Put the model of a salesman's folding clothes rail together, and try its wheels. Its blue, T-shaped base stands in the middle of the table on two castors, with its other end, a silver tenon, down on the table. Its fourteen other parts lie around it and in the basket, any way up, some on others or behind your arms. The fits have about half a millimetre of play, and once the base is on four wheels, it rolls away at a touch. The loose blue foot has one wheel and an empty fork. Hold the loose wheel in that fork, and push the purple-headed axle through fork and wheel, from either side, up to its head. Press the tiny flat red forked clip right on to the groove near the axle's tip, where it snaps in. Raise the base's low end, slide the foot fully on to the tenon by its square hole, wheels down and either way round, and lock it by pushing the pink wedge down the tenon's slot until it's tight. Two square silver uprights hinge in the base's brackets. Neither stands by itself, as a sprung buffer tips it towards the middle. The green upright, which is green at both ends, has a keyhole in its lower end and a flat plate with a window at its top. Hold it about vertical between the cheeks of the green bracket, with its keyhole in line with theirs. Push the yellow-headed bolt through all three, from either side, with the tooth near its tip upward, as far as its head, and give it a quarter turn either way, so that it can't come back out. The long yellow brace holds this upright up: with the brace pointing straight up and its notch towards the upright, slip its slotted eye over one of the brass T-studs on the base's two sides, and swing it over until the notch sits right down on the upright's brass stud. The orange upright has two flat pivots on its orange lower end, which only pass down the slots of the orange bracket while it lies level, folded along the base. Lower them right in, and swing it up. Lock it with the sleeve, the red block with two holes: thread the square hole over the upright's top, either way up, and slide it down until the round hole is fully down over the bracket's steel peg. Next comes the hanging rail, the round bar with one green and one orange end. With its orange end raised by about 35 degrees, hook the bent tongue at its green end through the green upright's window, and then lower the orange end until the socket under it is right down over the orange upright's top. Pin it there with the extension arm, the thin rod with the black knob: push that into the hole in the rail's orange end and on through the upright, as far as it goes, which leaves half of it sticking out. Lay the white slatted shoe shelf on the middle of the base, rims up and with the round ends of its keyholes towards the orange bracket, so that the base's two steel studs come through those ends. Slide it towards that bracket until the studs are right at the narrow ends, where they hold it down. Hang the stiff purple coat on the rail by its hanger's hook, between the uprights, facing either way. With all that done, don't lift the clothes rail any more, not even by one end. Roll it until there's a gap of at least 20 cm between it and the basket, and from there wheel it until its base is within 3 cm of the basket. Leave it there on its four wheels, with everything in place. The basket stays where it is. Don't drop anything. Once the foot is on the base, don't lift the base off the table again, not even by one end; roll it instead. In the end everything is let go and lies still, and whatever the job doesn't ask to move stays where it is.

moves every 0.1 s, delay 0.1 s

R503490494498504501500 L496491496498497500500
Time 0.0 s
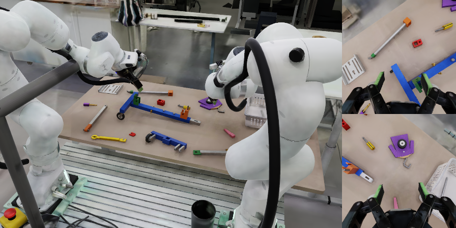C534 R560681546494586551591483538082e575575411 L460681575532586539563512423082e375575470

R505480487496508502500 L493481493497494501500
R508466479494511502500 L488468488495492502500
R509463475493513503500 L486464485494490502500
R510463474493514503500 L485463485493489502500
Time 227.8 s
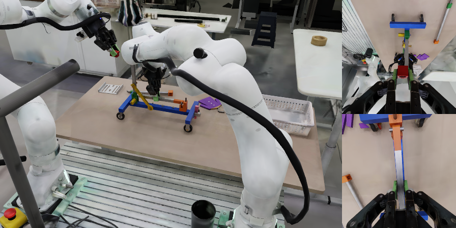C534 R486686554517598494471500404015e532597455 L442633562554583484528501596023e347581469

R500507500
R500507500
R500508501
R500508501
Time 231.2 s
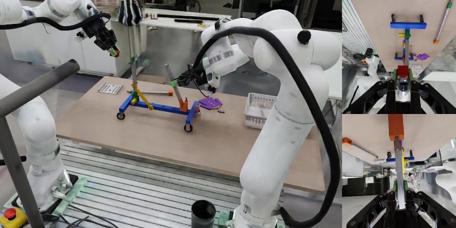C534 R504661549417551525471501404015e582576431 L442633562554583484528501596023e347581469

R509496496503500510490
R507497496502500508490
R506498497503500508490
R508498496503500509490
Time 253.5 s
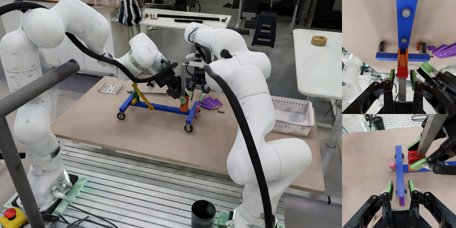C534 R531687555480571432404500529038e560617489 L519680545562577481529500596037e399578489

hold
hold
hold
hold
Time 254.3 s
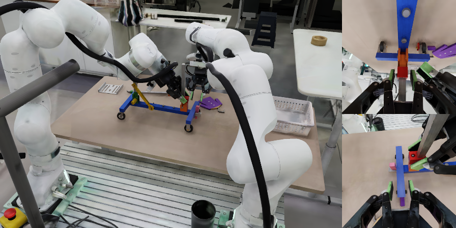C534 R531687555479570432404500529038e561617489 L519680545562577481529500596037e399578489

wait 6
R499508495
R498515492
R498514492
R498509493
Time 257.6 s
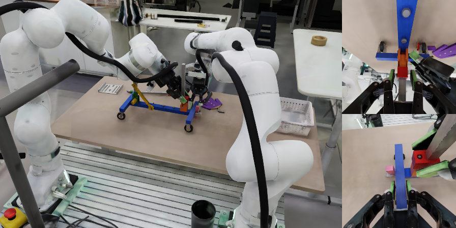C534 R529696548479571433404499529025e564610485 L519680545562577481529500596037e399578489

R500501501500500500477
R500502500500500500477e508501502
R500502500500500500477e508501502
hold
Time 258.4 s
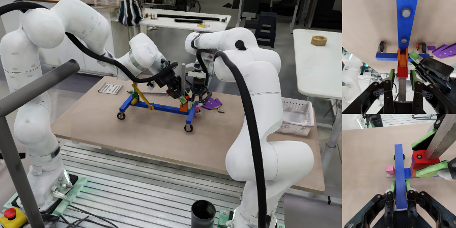C534 R529696548479571432404499529023e566610485 L519680545562577481529500596037e398578489

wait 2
L492489502
L484478504
L484460504
L490451502
L499446500
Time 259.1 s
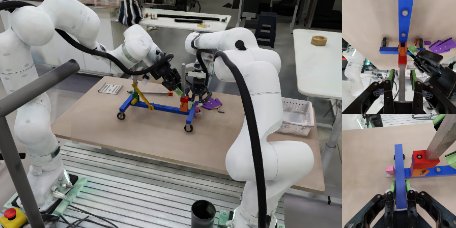C534 R529696548479571432404499529023e566610485 L515668546562576482529500596037e390576487

L500447500
L500447500
L500446500
L498446501
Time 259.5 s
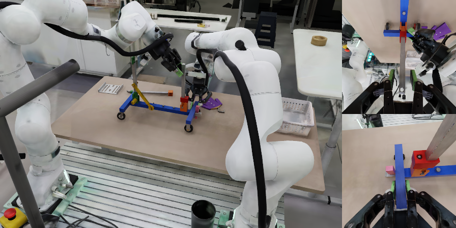C534 R529696548479571432404499529023e566610485 L515645546562576482529500596037e382575485

L496446503
L486455511
L478463518
L473479522
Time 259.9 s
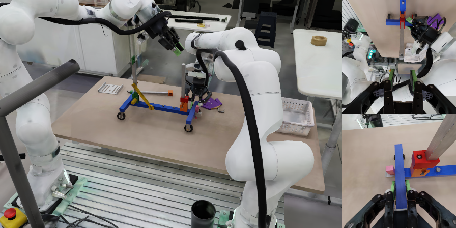C534 R529696548479571432404499529023e566610485 L511624549562576482528500596037e378575484

L475488520
L476498520
L475500521
L473499520
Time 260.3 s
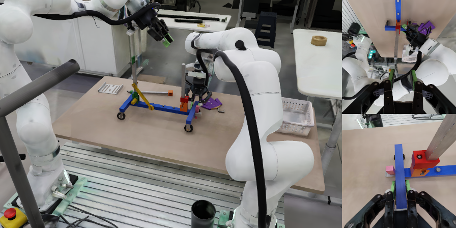C534 R529696548479571432404499529023e566610485 L499619558562577482528500596037e375575484

L474499520
L475500521
L475500521
L475500521
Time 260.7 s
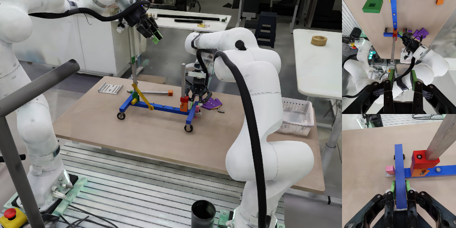C534 R529696548479571432404499529023e566610485 L488619567562577482528500596037e373575484

L475500521
L475500522
L475500521
L476503521
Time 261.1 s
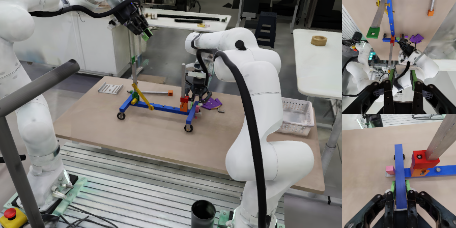C534 R529696548479571432404499529023e566610485 L476619576562577482528500596037e372575486

L476506521
L479512520
L481517518
L487525513
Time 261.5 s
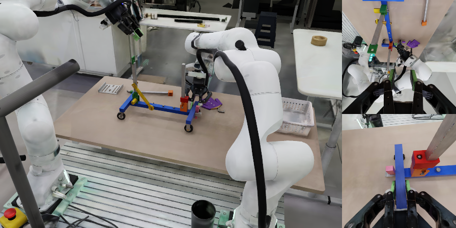C534 R529696548479571432404499529023e566610485 L466623584561577482528500596037e373575488

L491529510
L496533506
L499533504
L501534502
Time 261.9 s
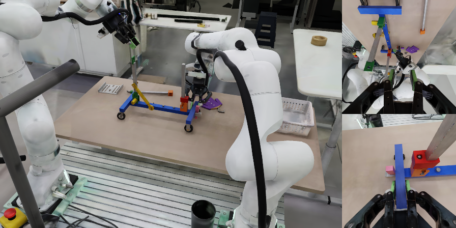C534 R529696548479571432404499529023e566610485 L461636587561577481529501596037e375576489

L502534502
L502534501
L502534501
L502534502
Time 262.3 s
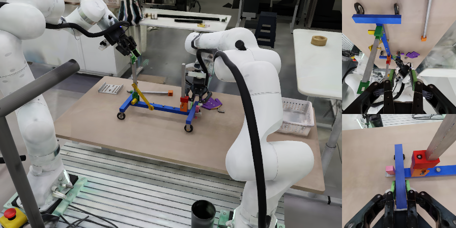C534 R529696548479571432404499529023e566610485 L461650587561577481529501596037e377576491

L502534502
L503519502
L502516501
L501516501
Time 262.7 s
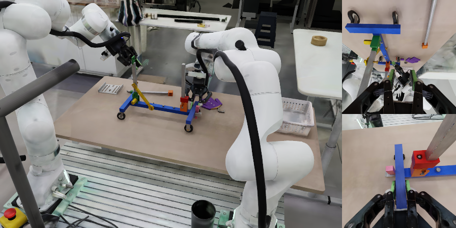C534 R529696548479571432404499529023e566610485 L462661588561577481529501596037e380576493

L501522501
L503514502
L502508502
L501509502
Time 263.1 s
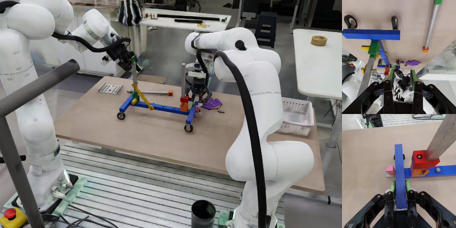C534 R529696548479571432404499529023e566610485 L462668587561577481529501596037e382576494

L501511501
L502510501
L502507502
L501507502
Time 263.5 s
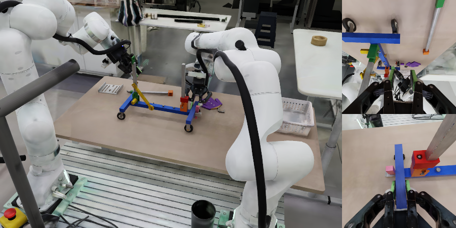C534 R529696548479571432404499529023e566610485 L461671587561577481529501596037e383577495

L502508502
L502507501
L501504501
L501501501
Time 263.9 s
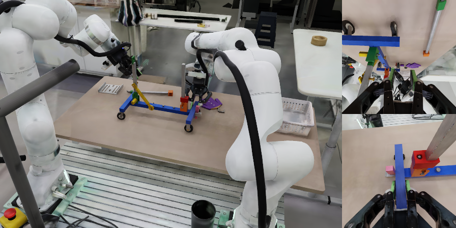C534 R529696548479571432404499529023e566610485 L462674587561577481529501596037e385577495

L501500502
hold
hold
hold
hold
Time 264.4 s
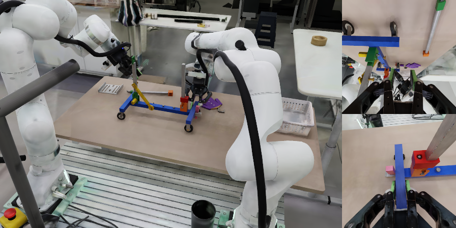C534 R529696548479571432404499529023e566610485 L462674588562577481529500596037e385577495

hold
Le500500500
L500500500501502500500e500500500
L500500500503504500500e500500500
L500501499504505500500e501500500
L499502499505506501500e501500500
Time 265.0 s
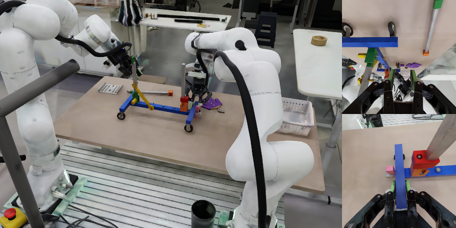C534 R529696548479571432404499529023e566610485 L462674588561577481532497595037e385577496

L498502500505508501500e502500500
L497502500506510501500e503501501
L497502500507512501500e504501502
L498503499508513501500e503501501
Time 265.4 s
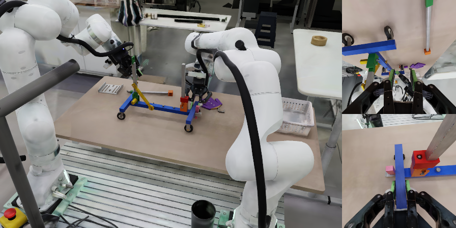C534 R529696548479571432404499529023e566610485 L462675588558579481544490589037e386577496

L498503499508514501500e503501501
L497504500509516501500e504501502
L496503500510517501500e504501503
L496504500510518501500e503501503
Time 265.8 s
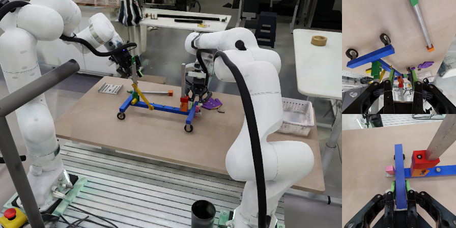C534 R529696548479571432404499529023e566610485 L461677588553582479562479575037e388578497

L496504500510519501500e504501504
L496505501510521501500e505502505
L496505501510522501500e504502506
L495505501509523501500e502502506
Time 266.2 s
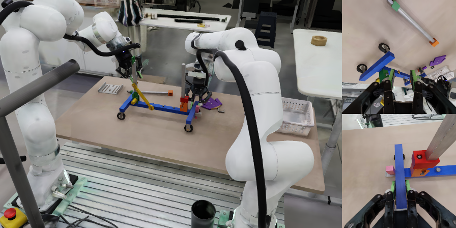C534 R529696548479571432404499529023e566610485 L460679588546586478581470549037e390578498

L494505501509523501500e502502506
L494505502509524500500e501502507
L495505502510526499500e501502506
L494505502509527499500e501502507
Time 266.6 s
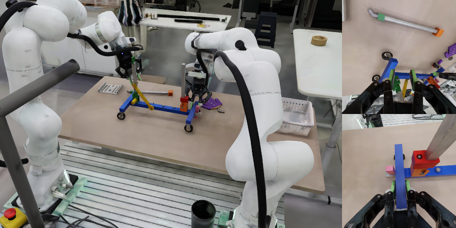C534 R529696548479571432404499529023e566610485 L458681588537590475593465513037e391579500

L494505502509527500500e501503507
L494504503508528499500e501503507
L494504503508528499500e500503508
L493504504507528498500e499503508
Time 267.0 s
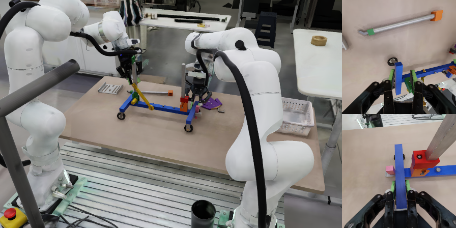C534 R529696548479571432404499529023e566610485 L456683589528592474588464469037e392580503

L493503504507529498500e499503508
L493502505507530498500e498503508
L493501506506530498500e498503509
L493500506506530497500e497503508
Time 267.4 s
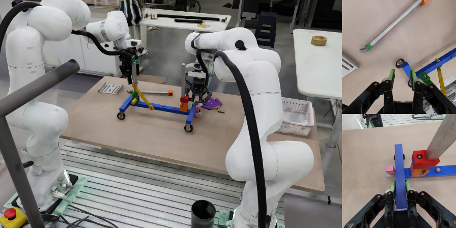C534 R529696548479571432404499529023e566610485 L454685591520594473564467431037e392582507

L492499507505530497500e496503508
L493498507505530497500e495503508
L492497508505529497500e494503508
L493496509505529496500e494502507
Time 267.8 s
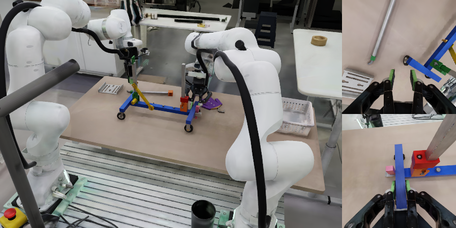C534 R529696548479571432404499529023e566610485 L451685594513595473525471408037e390583510

L492495508505530496500e493502506
L492494509504529496500e493502507
L492493510504528497500e492503507
L492492511504528497500e492503507
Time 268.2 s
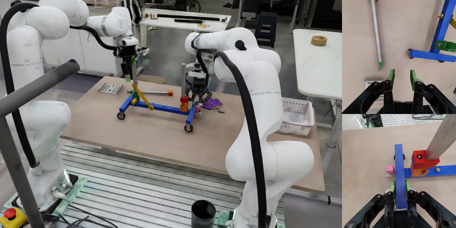C534 R529696548479571432404499529023e566610485 L448683597508597475481477404037e388584513

L493490511504528496500e491502506
L491489511504527496500e490501504
L490489511504527497500e490501504
L491488511504526497500e490501504
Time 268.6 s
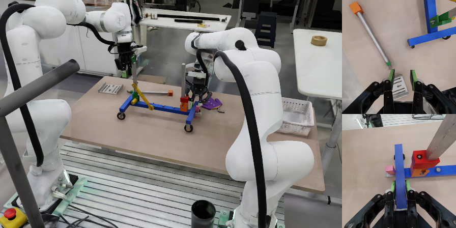C534 R529696548479571432404499529023e566610485 L445679602505598479442485420037e384585515

L492487511504525497500e490501504
L490485512504524497500e489501503
L490485512504523498500e490501502
L491484511504522498500e490501502
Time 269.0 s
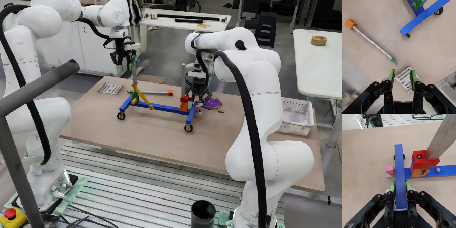C534 R529696548479571432404499529023e566610485 L442673607503599483416493446037e380585516

L490485511504521498500e490501501
L489484511504520499500e490500500
L490484510504519499500e490500500
L491484509504518499500e491500500
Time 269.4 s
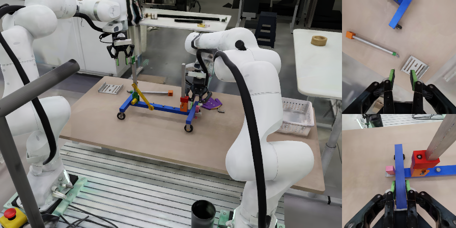C534 R529696548479571432404499529023e566610485 L438667612502599489404499474037e377585516

L489485509504517500500e491500499
L490485509504516500500e491500499
L492485507503514500500e492500500
L491486507503513500500e493500499
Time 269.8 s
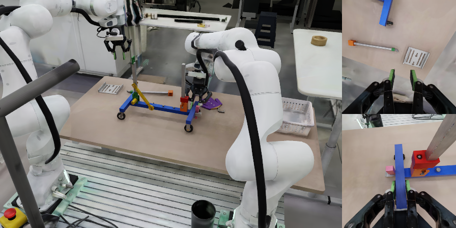C534 R529696548479571432404499529023e566610485 L435661616501600494400501498037e373585516

L491488506503512501500e493500499
L493489505503510501500e494500499
L494490504502508501500e495500499
L494492504502507500500e496500499
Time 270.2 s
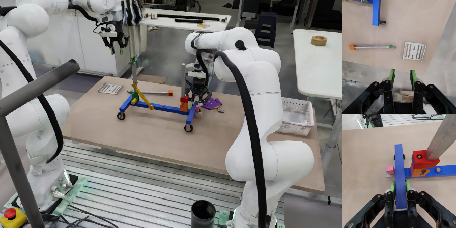C534 R529696548479571432404499529023e566610485 L432656618500600498401501514037e371585516

L495494503502506500500e496500499
L496495502502504501500e497500498
L498497501e499500499
Le500500500
